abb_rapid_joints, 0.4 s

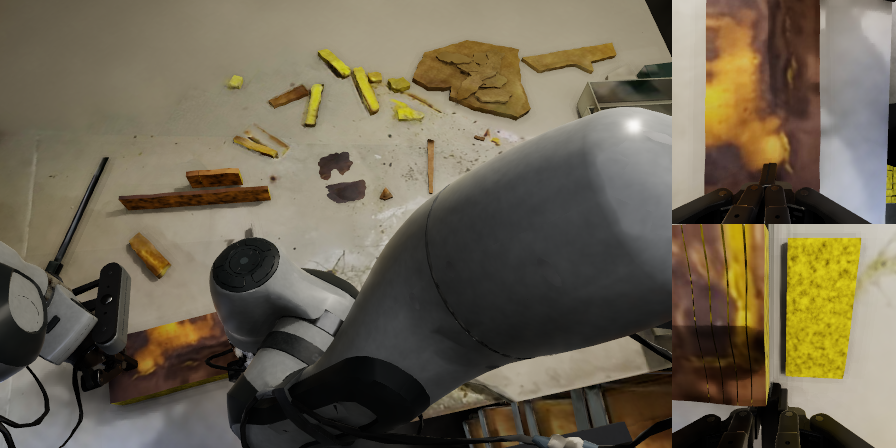R joints 20 21 33 -139 0 152 47, 246 100 20, -19 5 -98, 7 -100 -7, 17. L joints 20 -3 -11 -159 -14 140 106, 307 324 57, -24 -19 -95, -97 -6 25, 0. Camera 147 21 772, 43 -8 -90, -19 -98 0
T_ROB_R: MoveAbsJ [20.3,21.3,32.8,-138.8,0.3,152.2,46.8], vmax, fine, tool0;
T_ROB_R: g_MoveTo 17.3;
T_ROB_L: MoveAbsJ [19.7,-3.3,-11.4,-159.3,-14.3,140.2,105.7], vmax, fine, tool0;
T_ROB_L: g_MoveTo 0.5;

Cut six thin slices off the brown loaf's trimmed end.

T_ROB_R: MoveAbsJ [11.9,19.4,38.6,-143.1,7.7,154.9,36.9], vmax, fine, tool0;
T_ROB_R: g_MoveTo 0.4;
T_ROB_L: MoveAbsJ [19.4,0.3,-11.5,-157.3,-16.5,141.7,107.1], vmax, fine, tool0;
T_ROB_L: g_MoveTo 0.4;
